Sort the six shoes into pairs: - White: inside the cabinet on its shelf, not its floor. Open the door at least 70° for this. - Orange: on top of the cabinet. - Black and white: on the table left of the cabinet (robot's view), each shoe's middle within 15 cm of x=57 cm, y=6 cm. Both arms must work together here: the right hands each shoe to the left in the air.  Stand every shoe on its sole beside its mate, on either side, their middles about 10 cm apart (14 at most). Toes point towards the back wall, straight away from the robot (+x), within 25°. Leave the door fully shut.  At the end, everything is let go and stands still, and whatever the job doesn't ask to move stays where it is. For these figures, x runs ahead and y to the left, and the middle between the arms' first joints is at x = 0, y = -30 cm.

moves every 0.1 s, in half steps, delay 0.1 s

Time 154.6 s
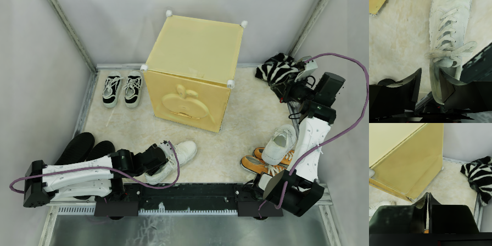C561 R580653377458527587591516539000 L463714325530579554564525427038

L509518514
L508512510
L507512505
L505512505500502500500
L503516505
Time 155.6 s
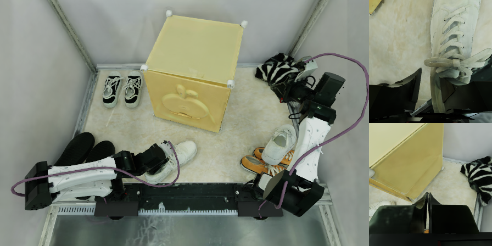C561 R580653377458527587591516539000 L463719327531578555564525428038

L500496500500498500462
L500496500500498500475
L500496502502496500492
L500496502502496500492
L500496502502496500492
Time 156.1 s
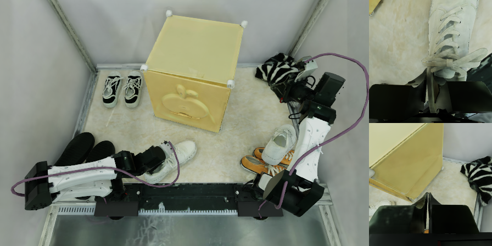C561 R580653377458527587591516539000 L463719327531578554564525427009

L497496504
L497496504
L497496504
L497496504
L497494504
L497496504
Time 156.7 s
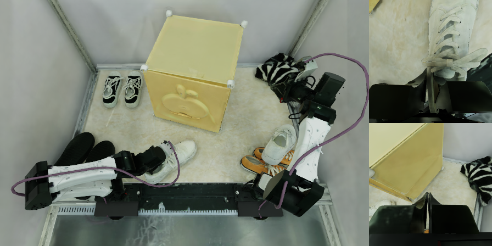C561 R580653377458527587591516539000 L463719327531578554565524428009

L497496504
L497496504
L497496504
L499496504
L500496502
